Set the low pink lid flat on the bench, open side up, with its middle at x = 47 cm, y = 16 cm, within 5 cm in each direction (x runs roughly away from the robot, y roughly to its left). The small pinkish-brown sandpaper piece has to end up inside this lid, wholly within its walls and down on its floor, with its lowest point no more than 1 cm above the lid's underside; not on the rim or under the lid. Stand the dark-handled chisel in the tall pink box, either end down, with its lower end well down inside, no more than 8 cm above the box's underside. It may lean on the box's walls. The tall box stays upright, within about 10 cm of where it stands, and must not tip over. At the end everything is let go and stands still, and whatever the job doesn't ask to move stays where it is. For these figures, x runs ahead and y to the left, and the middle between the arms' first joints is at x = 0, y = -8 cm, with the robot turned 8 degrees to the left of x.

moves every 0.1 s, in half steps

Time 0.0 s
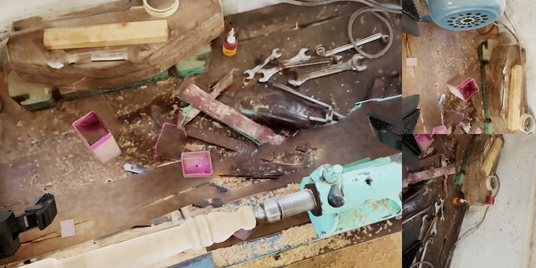C570 R578686337447557563577502564083e614689233 L420688289491583555599500515082e373630191

L500508500498500500500e500496504
L502528500490500495500e500482516
L502558498479498492500e503464534
L498586496469496491500e507452555
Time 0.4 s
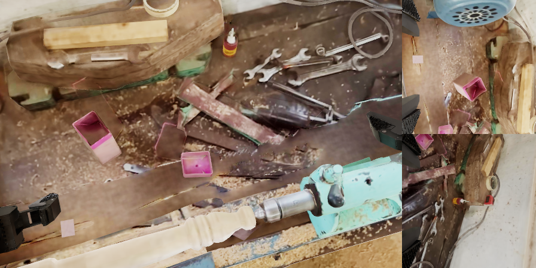C570 R578686337447557563577502564083e614689233 L421696289494588546599498516082e374626196

L499610492463496488500e513446574
L495626487461492488500e519448592
L487638485461490492500e529456609
L482644482462492494500e538468622
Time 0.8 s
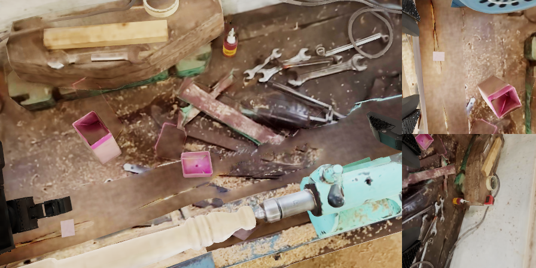C570 R578686337447557563577502564083e614689233 L421717289500597526598494521082e377616212

L478646482466494499500e548484629
L477640484470494501500e557502630
L481632488476498504500e562518625
L482620494483502504500e565530611
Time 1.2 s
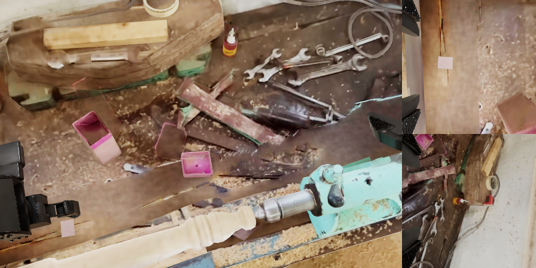C570 R578686337447557563577502564083e614689233 L417747288501600505597498525082e390616240

L490604497488504503500e563536595
L494584497492506503500e557536576
L498564500494506503500e545532553
L500538498e527522531
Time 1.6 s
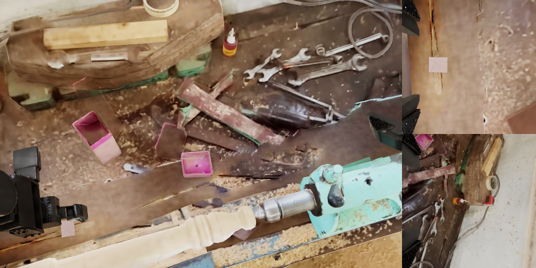C570 R578686337447557563577502564083e614689233 L417762288500600500598500521082e400622254

L500516500e511508511
L498504500
hold
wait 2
L500510498500500500490
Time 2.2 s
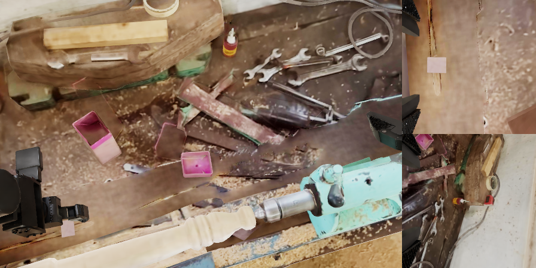C570 R578686337447557563577502564083e614689233 L417764288499600500598501521082e401624256

L500520498500500500490
L498542498500502500468
L498558498500502500471
L500560496500502500475
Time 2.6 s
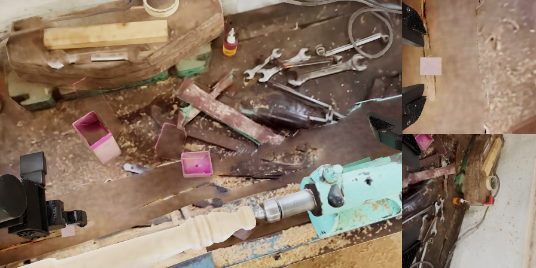C570 R578686337447557563577502564083e614689233 L416772288499600500598501521053e402630258

L502554498500502500487
L504536500500500500494
L504522500
L504508502500500500489e492512495
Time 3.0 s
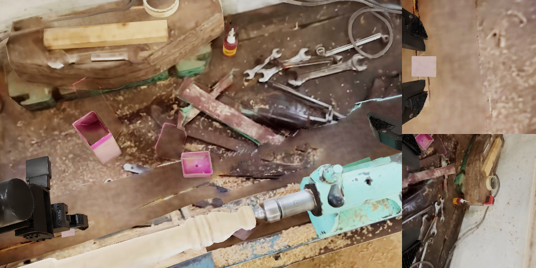C570 R578686337447557563577502564083e614689233 L416778288499600499598501521045e403635259

L502504500500500500489e491508493
L500500500500500500492
L500500500
L500512498
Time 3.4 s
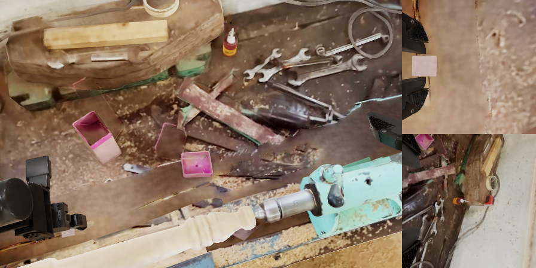C570 R578686337447557563577502564083e614689233 L416778288499600499598501521036e402636258

L500512498
L500508498
L500506498
L500504498
L500502498
L500502496
L500512496
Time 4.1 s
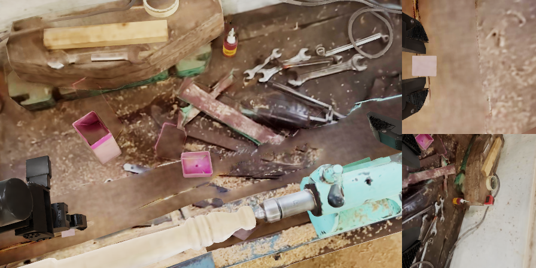C570 R578686337447557563577502564083e614689233 L416778288499600499598501520036e402636258

L500512498
L500510498
L500512496500500500488
L500512496500500500488
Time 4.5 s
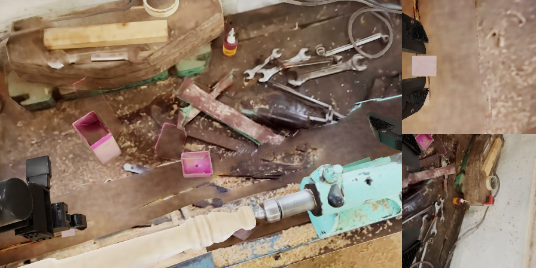C570 R578686337447557563577502564083e614689233 L416778288499600499598501520034e402636258

L500512498500500500489
L500500500500500500492
L500500500500500500493
L500494500500500500494
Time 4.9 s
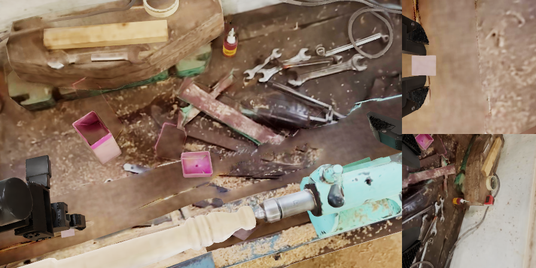C570 R578686337447557563577502564083e614689233 L416777288499600499598501520031e402635258

L500490500500500500494
L500494502
hold
L498498500500500500504
L498486500
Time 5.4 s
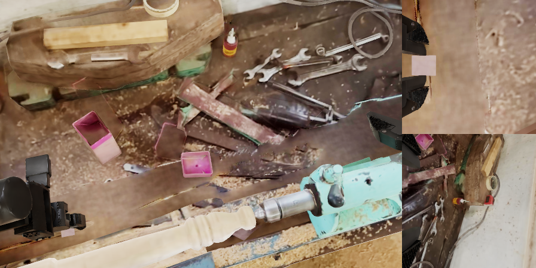C570 R578686337447557563577502564083e614689233 L417776288499600499598501520031e402634258

L498472500500500500490
L511446507502508498490
L523428514504516498504
L547442533509536495500
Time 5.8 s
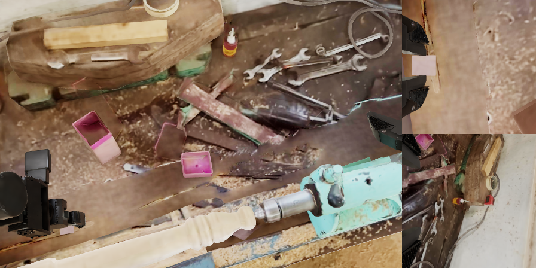C570 R578686337447557563577502564083e614689233 L420766289501600501599499511031e402626257

L570464545511552491500
L584478544511556491500
L584486544513556491500
L584488544513558491500
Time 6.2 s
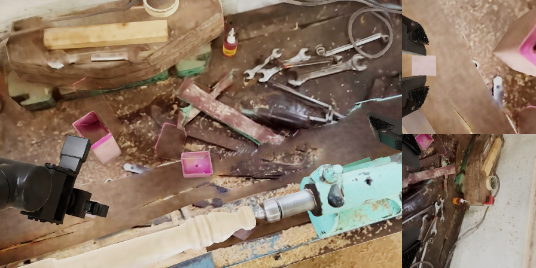C570 R578686337447557563577502564083e614689233 L433762297508599507597494476031e408623261

L584490542511558491500e523512516
L586492547511556491500e521520516
L590494547511554489500
L594496547513556491500
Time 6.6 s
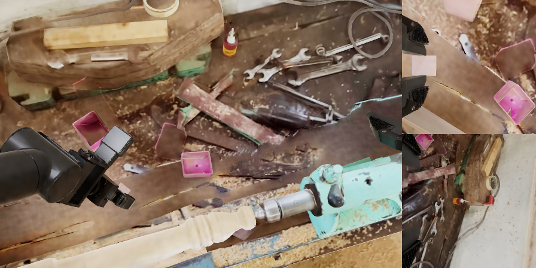C570 R578686337447557563577502564083e614689233 L452760307519598509575492435031e415626265

L594498549513558491500
L598500550511558491500e534538521
L597502552511556491500e530548519
L604504550511554489500
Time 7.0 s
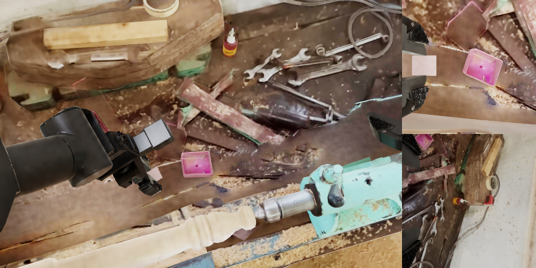C570 R578686337447557563577502564083e614689233 L471760317529596507541494409031e424633270

L604504550513554489500
L586504543511546493500
L569506535509538495500e520562506
L550504523505526494500
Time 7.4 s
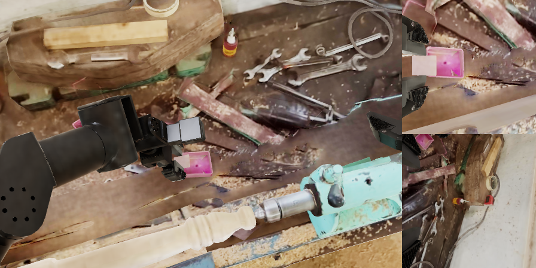C570 R578686337447557563577502564083e614689233 L487761325535594503510499401031e431642272

L535502513503514494500
L517500510502506498500
L510498503
L504498500
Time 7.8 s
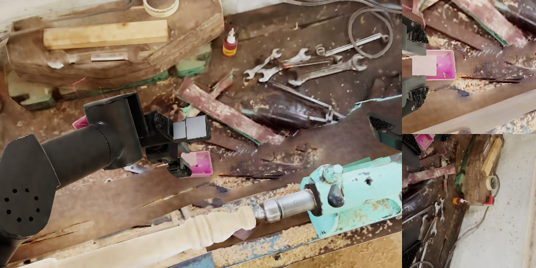C570 R578686337447557563577502564083e614689233 L490761327536593502506500400031e432646272

hold
hold
L508512501
L512526501
L516534500
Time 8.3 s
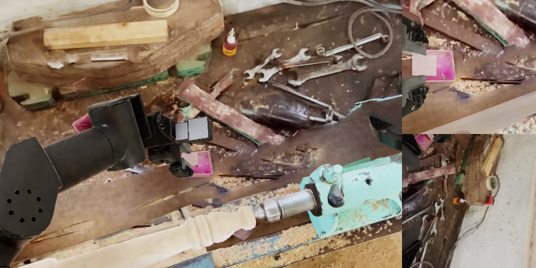C570 R578686337447557563577502564083e614689233 L491765327536593503506500400031e433649272

L518534500
L512522499500498498540
L506508499500498498540
L500500502500498500537
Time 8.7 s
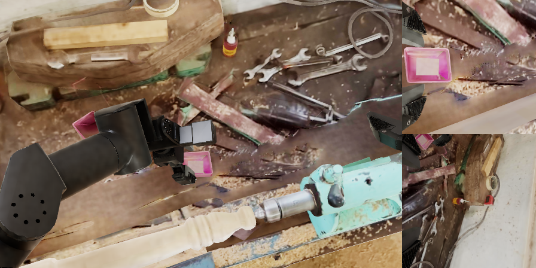C570 R578686337447557563577502564083e614689233 L493768327536593503507500400062e433655271

L500500502500500500520e492512495
L500500502500500500509e492512495
hold
hold
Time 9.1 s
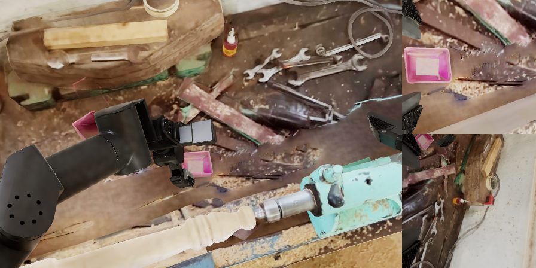C570 R578686337447557563577502564083e614689233 L493768327536593502507500400076e432656271

hold
hold
hold
hold
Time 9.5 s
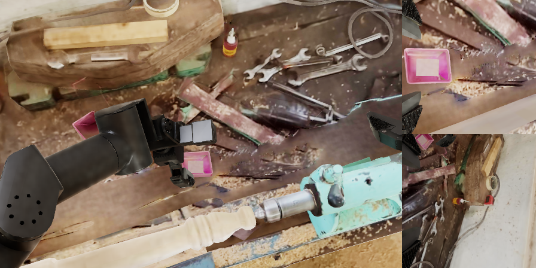C570 R578686337447557563577502564083e614689233 L493768328536593503507500400076e432656271

hold
hold
L498514500
L494528499
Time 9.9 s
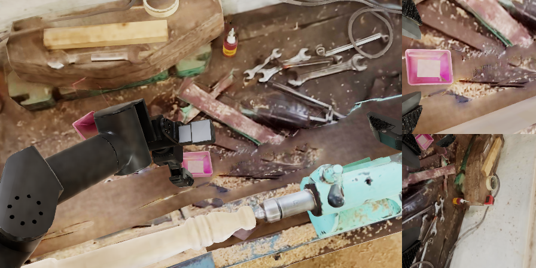C570 R578686337447557563577502564083e614689233 L492770328536593503507500400076e432658270

L494536495500498500500
L495538493e499538488
L498524496500500500460e497532490
L502508496498498498460
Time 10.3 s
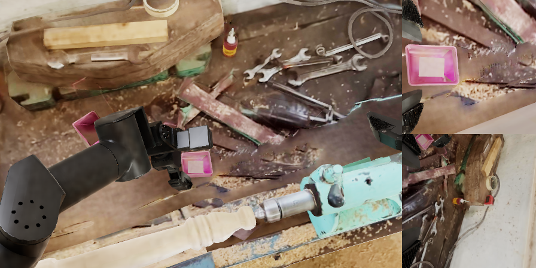C570 R578686337447557563577502564083e614689233 L491775327536593503508500400065e433663269

L504500500500500498460
L500500502500500500460
L500500500500500500460
L502500500500500500460
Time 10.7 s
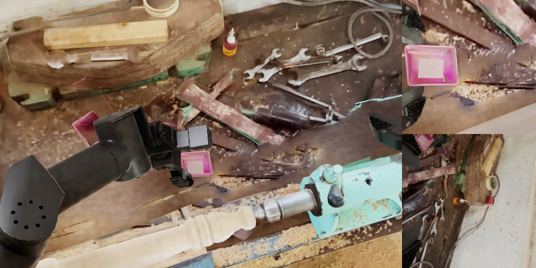C570 R578686337447557563577502564083e614689233 L491775327536593503508500400058e432663269

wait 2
L502488500
L502474500
L482452494500496500490
L461440488502492500490
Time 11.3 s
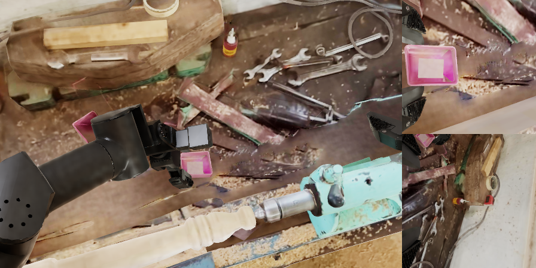C570 R578686337447557563577502564083e614689233 L491771326536593503509500400058e429660269

L425458470502484500490e400466474
L400482454500478500490e388478457
L385496444498476500490
L387496443500476498490
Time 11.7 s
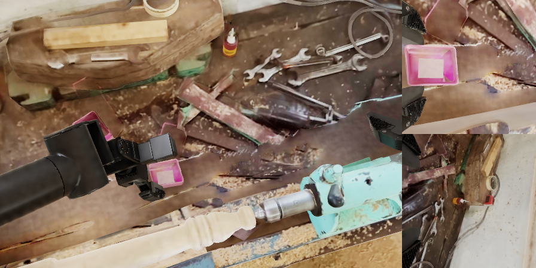C570 R578686337447557563577502564083e614689233 L470766316535593509524501403058e406654260

L385498442500476500490
L383500440498476500490
L387500467500478500490
L383504488500482500490e454478453
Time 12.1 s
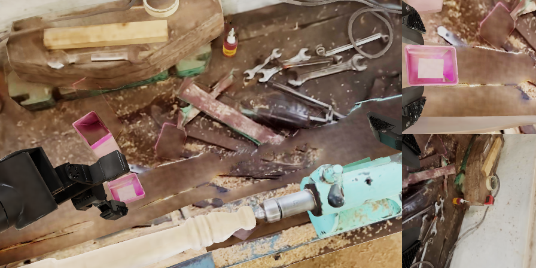C570 R578686337447557563577502564083e614689233 L447766308534593515539500408058e391651247

L400510520500490500490e482488482
L409518541500494502490
L448534533
L479550510
